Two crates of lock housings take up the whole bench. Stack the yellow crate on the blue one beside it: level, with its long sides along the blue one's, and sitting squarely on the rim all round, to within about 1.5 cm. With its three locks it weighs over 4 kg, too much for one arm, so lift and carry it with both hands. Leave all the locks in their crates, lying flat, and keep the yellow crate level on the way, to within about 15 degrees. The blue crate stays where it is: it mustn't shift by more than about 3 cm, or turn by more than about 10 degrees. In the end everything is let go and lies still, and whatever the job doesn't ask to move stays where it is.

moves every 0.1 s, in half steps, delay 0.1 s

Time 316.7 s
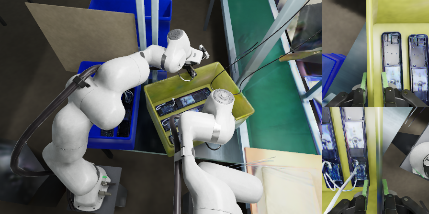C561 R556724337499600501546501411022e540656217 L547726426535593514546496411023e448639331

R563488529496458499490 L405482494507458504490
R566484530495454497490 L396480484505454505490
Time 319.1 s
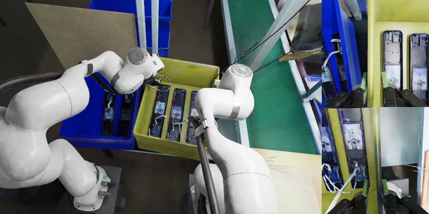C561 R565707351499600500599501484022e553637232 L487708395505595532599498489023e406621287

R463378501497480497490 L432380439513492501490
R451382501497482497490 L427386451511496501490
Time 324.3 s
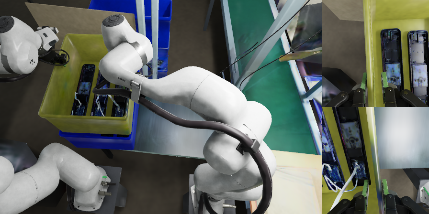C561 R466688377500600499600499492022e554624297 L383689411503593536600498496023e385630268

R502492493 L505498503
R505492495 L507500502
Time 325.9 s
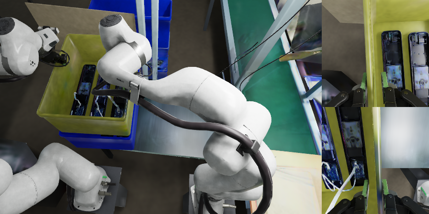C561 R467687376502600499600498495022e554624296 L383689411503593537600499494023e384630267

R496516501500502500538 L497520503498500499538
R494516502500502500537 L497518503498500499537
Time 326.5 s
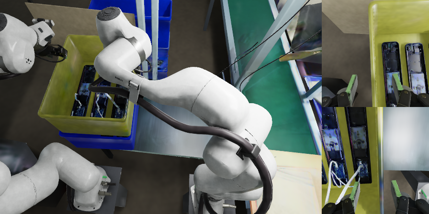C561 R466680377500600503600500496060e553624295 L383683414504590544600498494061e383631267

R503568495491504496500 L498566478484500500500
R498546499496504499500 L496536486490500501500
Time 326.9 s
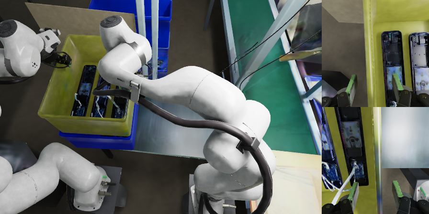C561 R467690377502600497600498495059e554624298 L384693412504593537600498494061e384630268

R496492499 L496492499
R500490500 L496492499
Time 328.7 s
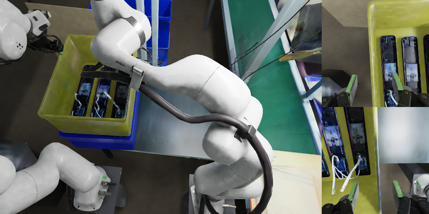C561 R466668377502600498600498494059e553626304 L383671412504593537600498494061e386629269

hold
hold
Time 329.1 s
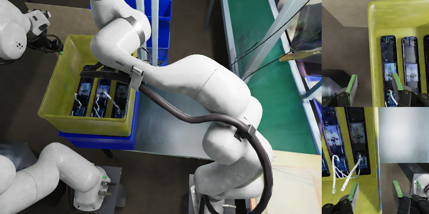C561 R466668377502600498600498494059e553626304 L383670412504593537600498494061e386629269

R504502499
R504502499
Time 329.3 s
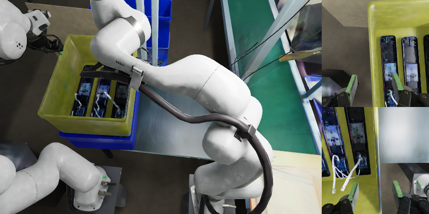C561 R466668377502600498600498494059e553626304 L383670412504593537600498494061e386629269

R504502499
R504502499
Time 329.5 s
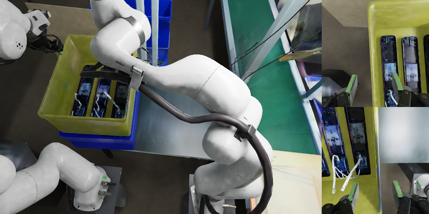C561 R466667377502600498600498494059e553626304 L383670412504593537600498494061e386629269

R504502499
R504502501
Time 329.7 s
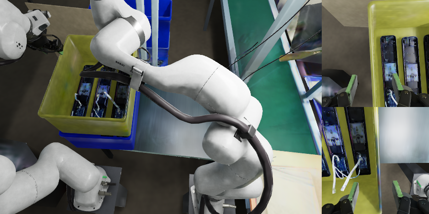C561 R466667377502600498600498494059e553626304 L383670412504593537600498494061e386629269

R504504501
R502504501
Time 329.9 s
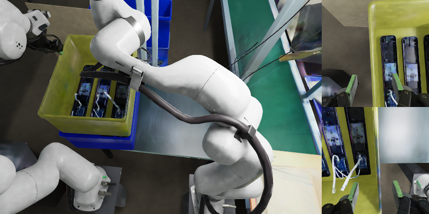C561 R466667377502600498600498494059e553626303 L383670412504593537600498494061e386629269

hold
hold
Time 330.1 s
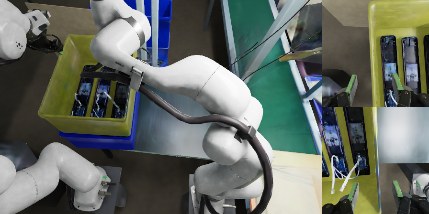C561 R466668377503600498600497494059e553626303 L383670412504593537600498494061e386629269

hold
hold
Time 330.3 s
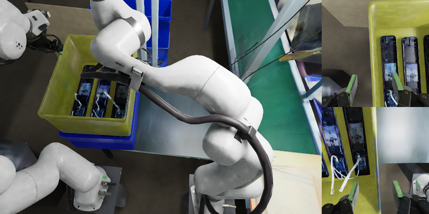C561 R467668377503600498600497494059e553626303 L383670411504593537600498494061e386629269

hold
hold
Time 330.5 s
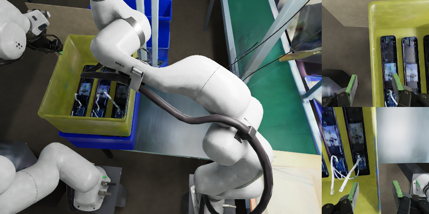C561 R467668377503600498600497494059e553626303 L383670411504593537600498494061e386629269

hold
hold
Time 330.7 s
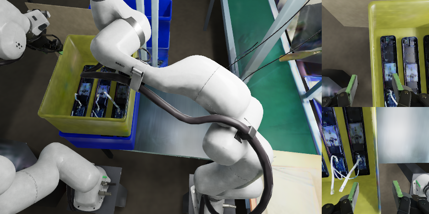C561 R467668377503600498600497494059e553626303 L383670411504593537600498494061e386629269

hold
hold
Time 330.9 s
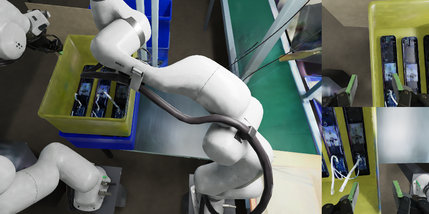C561 R466668377503600499600497494059e553626303 L383670411504593537600498494061e386629269

hold
hold
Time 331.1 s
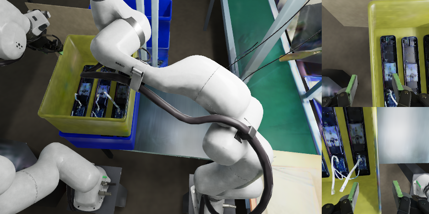C561 R466668377502600499600498494059e553626303 L383671411504593537600498494061e386629269

hold
hold
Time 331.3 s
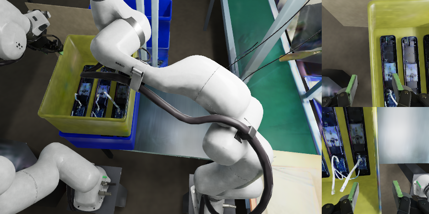C561 R466668377502600499600498494059e553626303 L383671411504593537600498494061e386629269

hold
hold
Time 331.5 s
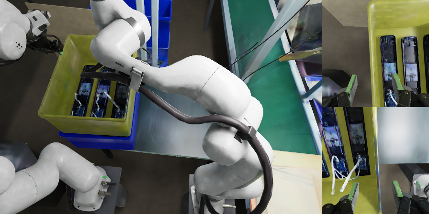C561 R466668377502600499600498494059e553626303 L383671411504593537600498494061e386629269

hold
hold
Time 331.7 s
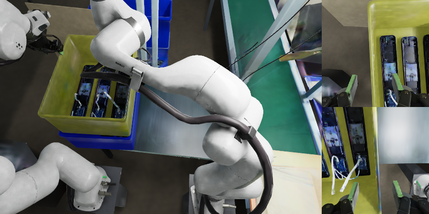C561 R466668377502600499600498494059e553626303 L383671411504593537600498494061e386629269

hold
hold
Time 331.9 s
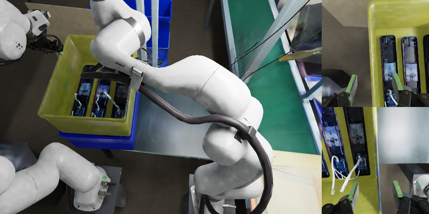C561 R466668377502600499600498494059e553626303 L383671411504593537600498494061e386629269

hold
hold
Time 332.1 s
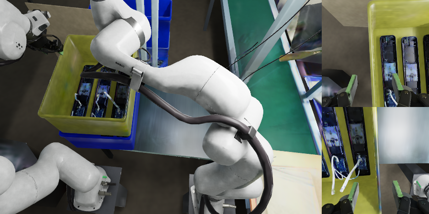C561 R466668377502600499600498494059e553626303 L383671411504593537600498494061e386629269

done
